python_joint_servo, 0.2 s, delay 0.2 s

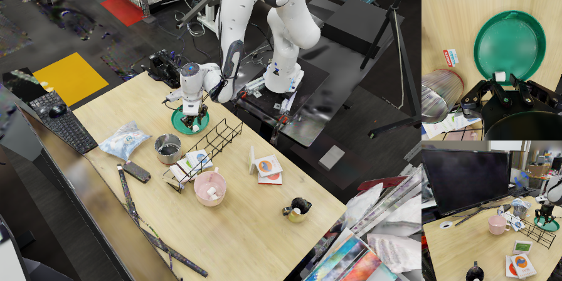R joints -12 24 -5 -137 8 161 -106, 462 -156 36, -1 0 -100, -99 16 1, 45. Camera 1074 466 1150, -44 -37 -82, -65 76 0
arm.servo_j([-0.217, 0.415, -0.086, -2.399, 0.131, 2.815, -1.843])
arm.gripper.move(0.045)

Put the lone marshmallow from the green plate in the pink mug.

arm.servo_j([-0.231, 0.451, -0.072, -2.375, 0.141, 2.839, -1.853])
arm.gripper.move(0.024)
